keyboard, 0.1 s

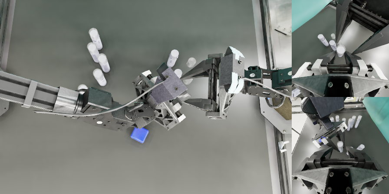R 122 550 141, -84 53 8, 9 0 100, 49. L 98 594 144, 61 65 46, 60 1 -80, 22. Camera 677, 4 98 21, 100 -4 0

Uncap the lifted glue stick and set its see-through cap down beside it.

R> a4 f2 w2 L> x11
